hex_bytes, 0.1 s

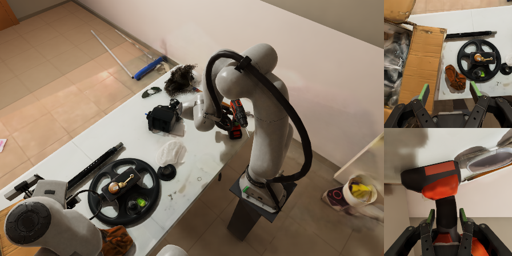R 241 1026 837, 87 46 19, -12 -18 98, 58. L -398 729 222, -36 89 29, 66 2 75, 90. Camera 1125, 0 80 60, 100 0 0

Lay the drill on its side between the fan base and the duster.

8017F47F9800800800CDA800800800800800800011
